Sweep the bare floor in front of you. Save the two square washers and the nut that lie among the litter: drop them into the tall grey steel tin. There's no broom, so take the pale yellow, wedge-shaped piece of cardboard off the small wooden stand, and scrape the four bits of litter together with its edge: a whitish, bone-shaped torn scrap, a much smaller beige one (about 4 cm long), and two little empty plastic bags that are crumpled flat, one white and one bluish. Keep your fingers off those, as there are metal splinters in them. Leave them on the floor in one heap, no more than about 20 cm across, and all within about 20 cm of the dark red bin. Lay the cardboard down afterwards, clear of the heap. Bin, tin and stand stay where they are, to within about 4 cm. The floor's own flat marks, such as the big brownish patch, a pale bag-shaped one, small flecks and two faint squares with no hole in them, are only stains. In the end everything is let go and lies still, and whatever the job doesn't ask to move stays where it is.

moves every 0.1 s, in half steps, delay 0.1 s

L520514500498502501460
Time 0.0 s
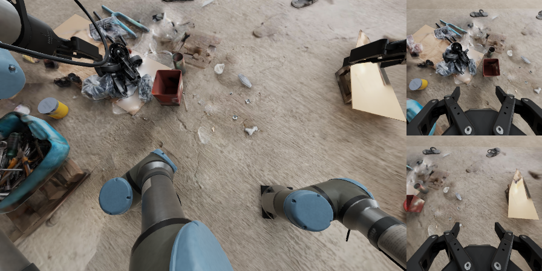C571 R595576325503588548600500495088 L412580336504589546600498495087

L539528501496504500460
L576554500492508501460
L597568502490512502471
L618584502487514501488
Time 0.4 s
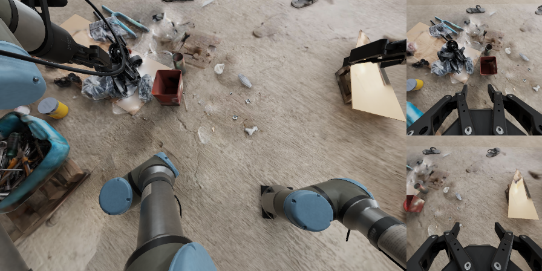C571 R595576325503588548600500495088 L426590336506591541599499489044

L623588502486514502495
L626592501486512502500
L627590503486512504500
L624590502486510504500
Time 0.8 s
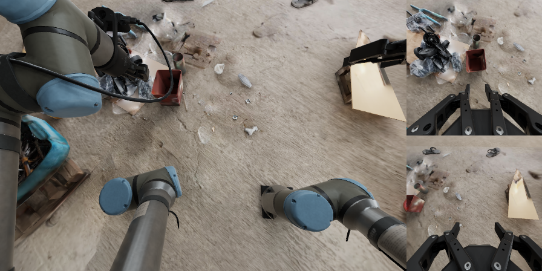C571 R595576325503588548600500495088 L449607337507595532598499482041

L626590501486512504500
L624592502486512504500
L627590503486512504500
L625592503484510504500
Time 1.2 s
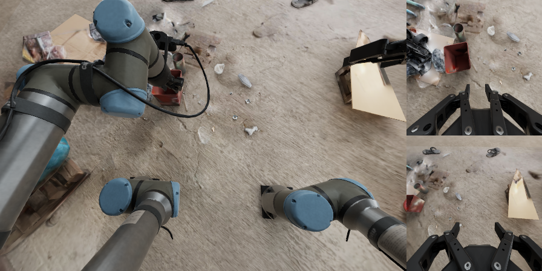C571 R595576325503588548600500495088 L469621337507597524597499475041

L626590501486510504500
L625588503487510505500
L627588503487510505500
L625588503487510505500
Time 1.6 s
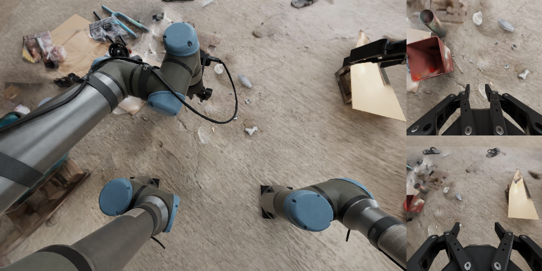C571 R595576325503588548600500495088 L492638337505599514595500469041

L626590501487510505500
L627590503489512505500
L627590503487512505500
L621586503489510505500
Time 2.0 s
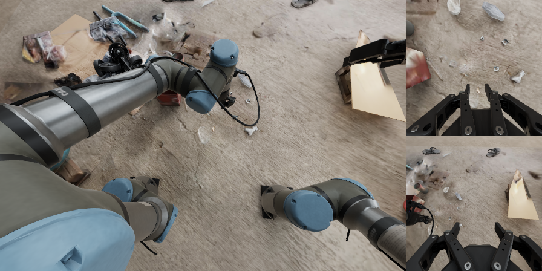C571 R595576325503588548600500495088 L515655337502600506593500463041

L616582501489510505500
L589564499493508503500
L565546501494506502500
L533524501
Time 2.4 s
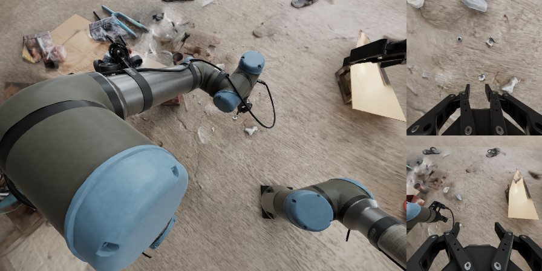C571 R595576325503588548600500495088 L533668338500600500591500458041

L518512501
L506502500
L504500500
hold
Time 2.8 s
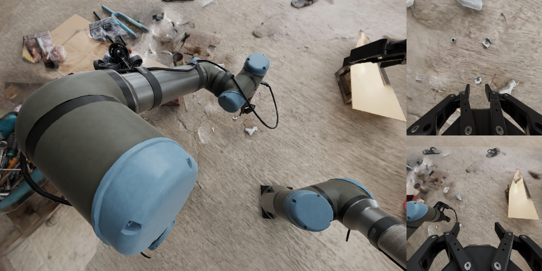C571 R595576325503588548600500495088 L534669338500600500591500458041

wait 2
L502528499500496500500
L504554498498492501500
L505572496498490501500
L505566496500492500500
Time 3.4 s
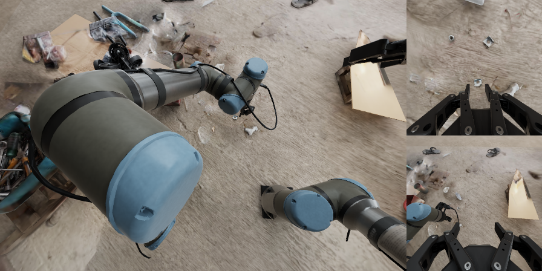C571 R595576325503588548600500495088 L535676338500600499592500461041

L501544497
L500526500
L500508500500498500460
L500506500500498500460
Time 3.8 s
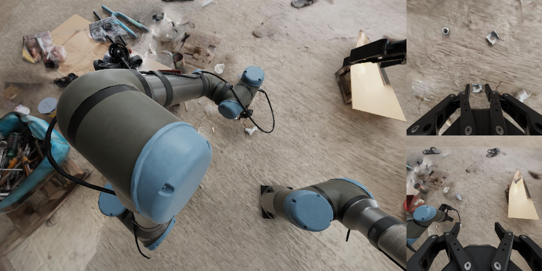C571 R595576325503588548600500495088 L535682337500600500593500463033

L499502498500498500460
L499502498500500500475
L497502499500500500476
L497502499498500501476
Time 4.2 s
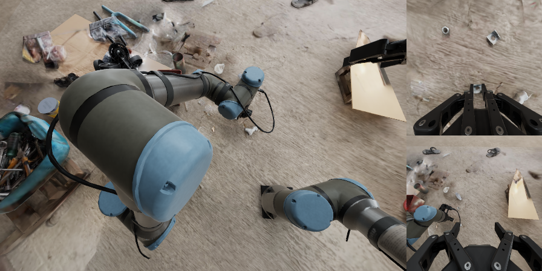C571 R595576325503588548600500495088 L535682337500600500593500464023

L497476499498500501476
L497450499
L475424528
L454418554
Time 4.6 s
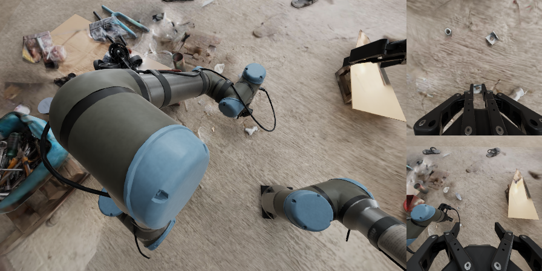C571 R595576325503588548600500495088 L533674340499600499593500464023

L422420587
L410422599
L397424611
L399424610
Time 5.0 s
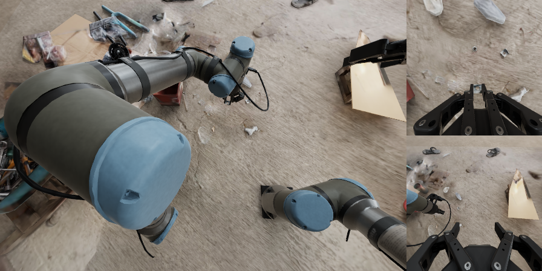C571 R595576325503588548600500495088 L519661355500600499593500464023

L395428612
L395432612
L392438613
L392442615
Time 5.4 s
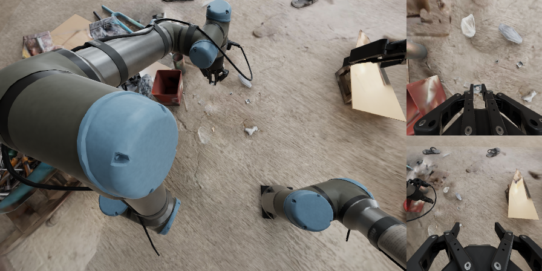C571 R595576325503588548600500495088 L500649375500600499593500464023

L388458615
L387466617
L384490616
L382504617
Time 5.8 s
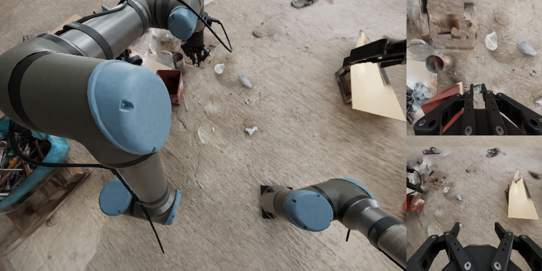C571 R595576325503588548600500495088 L477642400500600499593500464023

L387534607
L392548598
L419554571
L441544551
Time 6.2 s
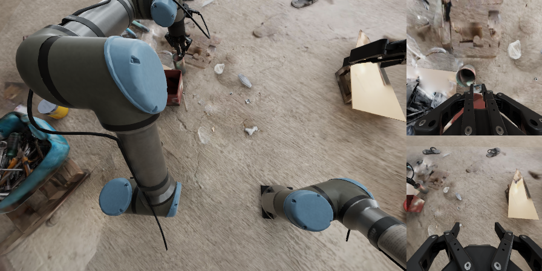C571 R595576325503588548600500495088 L461650415500600499593500464023

L472526525
L484512513
L495502504502500499517
L496502502502500499517
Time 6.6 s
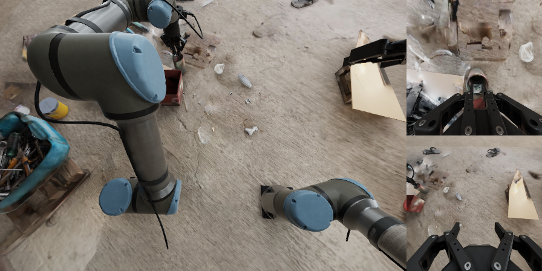C571 R595576325503588548600500495088 L457653418500600499593500464023

L498502501500500500517
L498498501500500500511
hold
hold
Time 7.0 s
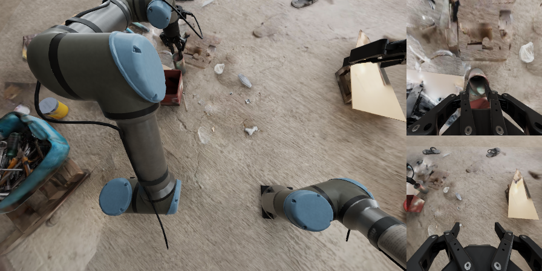C571 R595576325503588548600500495088 L457653418500600499593500464040

hold
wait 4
L517484493
L532468484
L570452466
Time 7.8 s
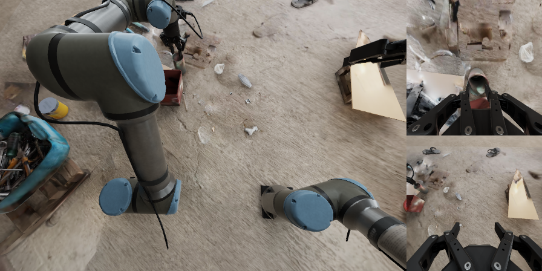C571 R595576325503588548600500495088 L459651417500600499593500464040

L595448453
L623466437501502502500
L631490429
L634518426
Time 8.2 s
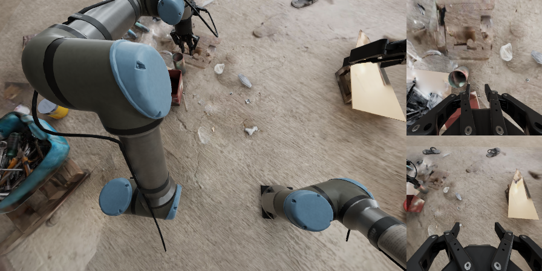C571 R595576325503588548600500495088 L479645407500600500593500463040

L630530428500502500500
L627546426
L625552425
L623562426500504500500
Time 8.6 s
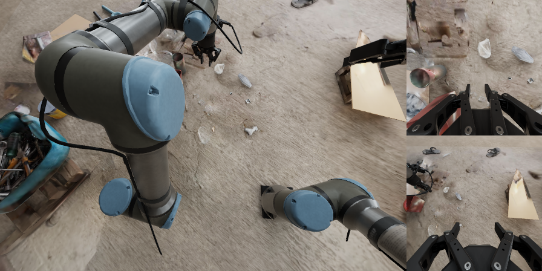C571 R595576325503588548600500495088 L505653392500600500592500462040

L621570427
L615572432
L609570434498502501500
L582556448
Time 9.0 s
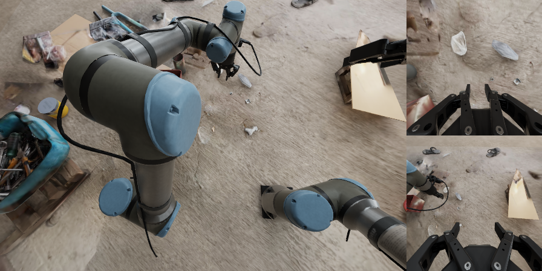C571 R595576325503588548600500495088 L523663381500600500592500460040

L562542461500504500500
L531522480
L517514489
L503506497
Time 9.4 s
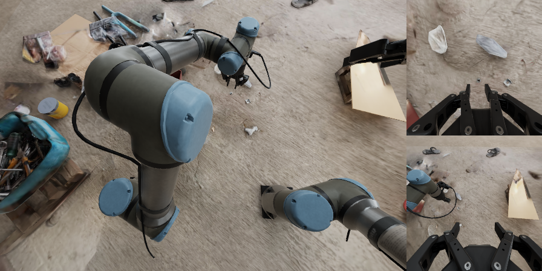C571 R595576325503588548600500495088 L531668376500600500591500459040

L503506497
L501506497
L501504497
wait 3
L504528498
L503554497
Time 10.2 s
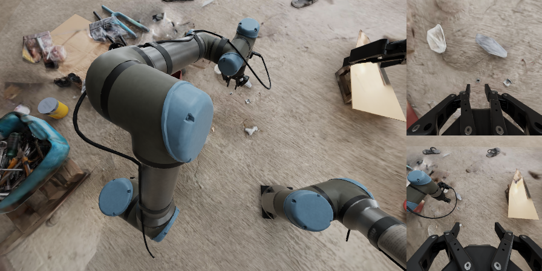C571 R595576325503588548600500495088 L531671376500600500591500459040

L505570496
L503566497
L504544498
L502524499
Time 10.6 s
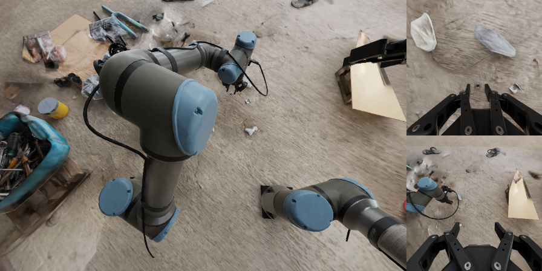C571 R595576325503588548600500495088 L532681375500600500591500459040

L502506499500500500460
L500504500500500500460
L500502500500500500461
L500502500500500500477
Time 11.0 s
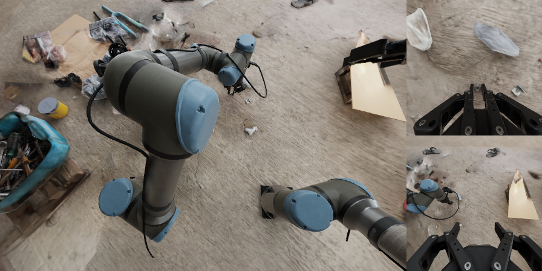C571 R595576325503588548600500495088 L532682375500600500591500459014

L500502500500500500486
L500502500500500500486
L498478501500500500486
L498454501
L476428515
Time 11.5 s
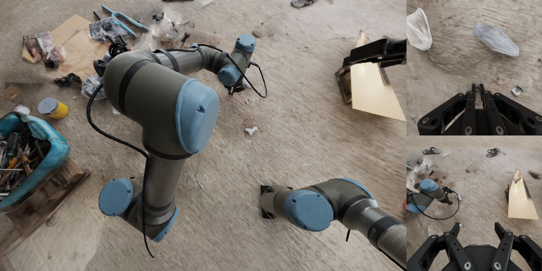C571 R595576325503588548600500495088 L532678375499600500591500459014

L454418530
L418416552
L399418564
L385418573
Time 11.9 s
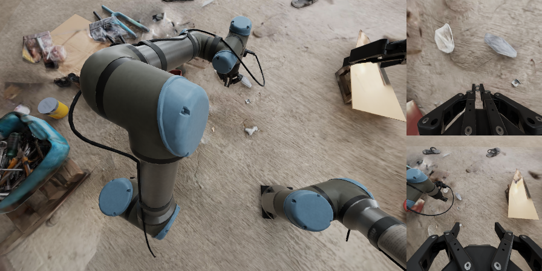C571 R595576325503588548600500495088 L517664384499600499591500459014

L385420573
L384420571
L383424571
L379430573
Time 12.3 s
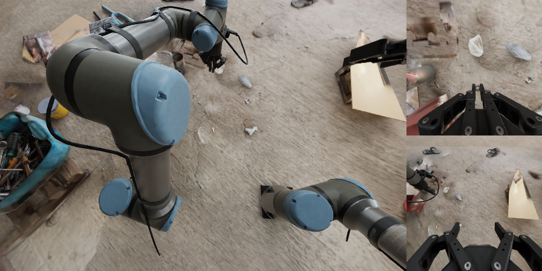C571 R595576325503588548600500495088 L499652395500600499591500459014

L375438575
L371460574
L368478573
L374516566
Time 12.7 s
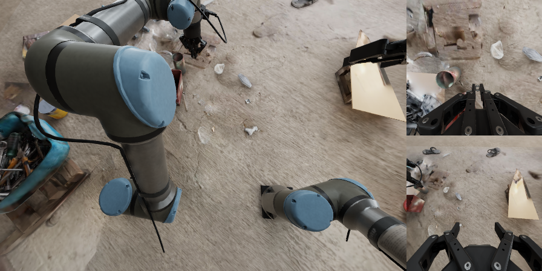C571 R595576325503588548600500495088 L473645410500600500591500459014

L382538561
L414548543
L441540529
L471522514
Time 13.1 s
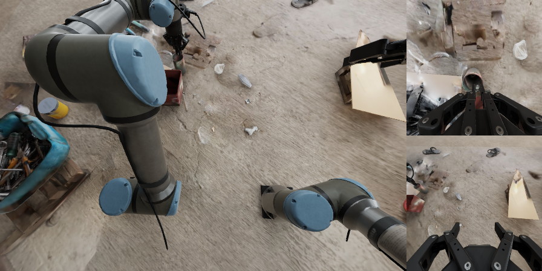C571 R595576325503588548600500495088 L459651417500600500591500459014

L483512507
L494502500500500500526
L496502500500500500526
L497502499500500500526
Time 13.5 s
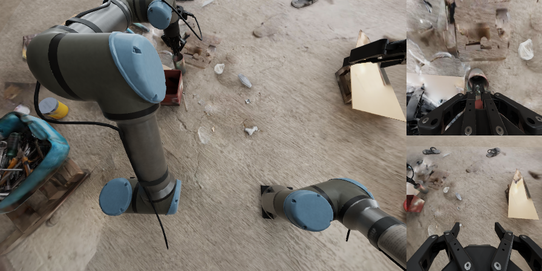C571 R595576325503588548600500495088 L457653418500600500591500459029

L498498501500500500516
hold
hold
hold
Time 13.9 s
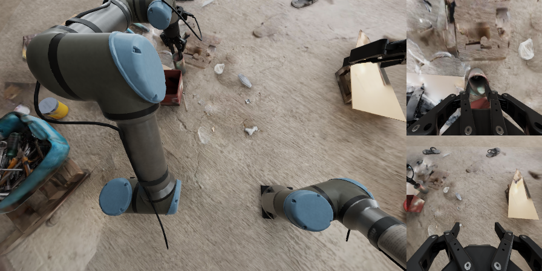C571 R595576325503588548600500495088 L457653418500600500591500459040

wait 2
L519484490500496500500
L538468477500490500500
L580446453500480500500
L605438436500474500500
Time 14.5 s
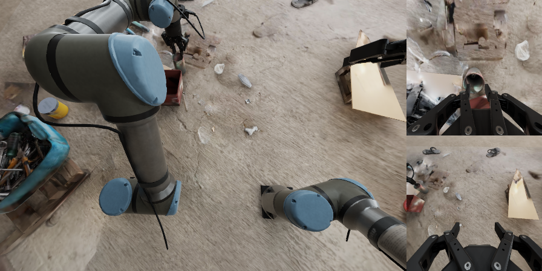C571 R595576325503588548600500495088 L466647413500600500594500466040

L631450420500468500500
L639468417500464500500
L646498414500464500500
L647514416500464500500
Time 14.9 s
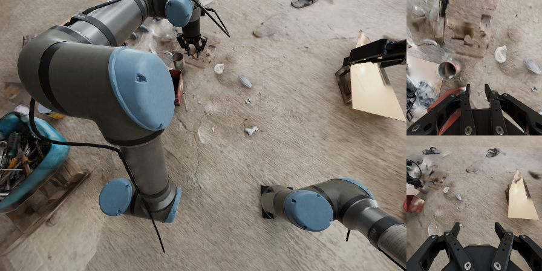C571 R595576325503588548600500495088 L491643398500600499599500488040

L645532417500466500500
L642540420500468500500
L640554421500470500500
L638562422500472500500
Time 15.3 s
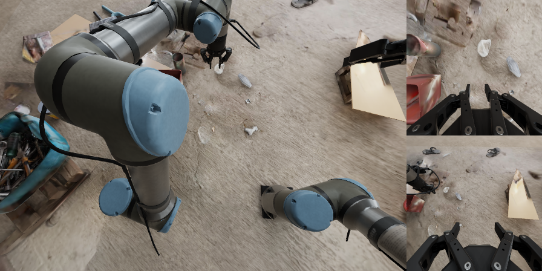C571 R595576325503588548600500495088 L517650384500600500600500509040

L638566422500474500500
L637568423500476500500
L633568424500478500500
L630564428500478500500
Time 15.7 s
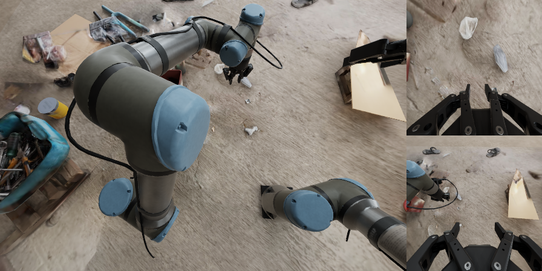C571 R595576325503588548600500495088 L538661372500600500597500522040

L600550444500484500500
L573538458500490500500
L536518478
L521510487
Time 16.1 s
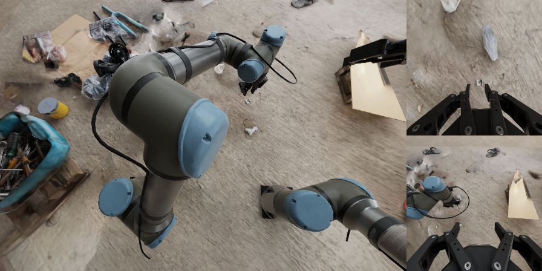C571 R595576325503588548600500495088 L553668363500600499595501530040

L506502498
L506502498
hold
hold
